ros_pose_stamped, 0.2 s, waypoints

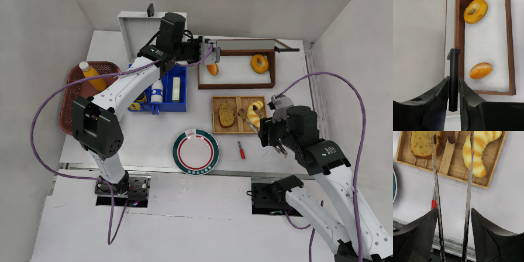R 205 -226 169, 62 24 -75, 34 -94 -2, 47. L 467 -7 262, 39 -84 -38, -76 -5 -65, 11. Camera -26 25 839, 31 0 -95, 5 -100 2
right_pose: {position: {x: 0.2055, y: -0.2259, z: 0.1692}, orientation: {x: -0.922, y: -0.156, z: -0.347, w: 0.069}}
right_gripper: {position: 0.0471}
left_pose: {position: {x: 0.4671, y: -0.0066, z: 0.2620}, orientation: {x: 0.478, y: -0.681, z: 0.547, w: 0.095}}
left_gripper: {position: 0.0110}

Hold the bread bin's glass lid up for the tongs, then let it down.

right_pose: {position: {x: 0.1828, y: -0.1669, z: 0.1692}, orientation: {x: -0.846, y: -0.315, z: -0.389, w: 0.184}}
right_gripper: {position: 0.0480}
left_pose: {position: {x: 0.4376, y: -0.0180, z: 0.2120}, orientation: {x: 0.537, y: -0.674, z: 0.505, w: 0.045}}
left_gripper: {position: 0.0056}
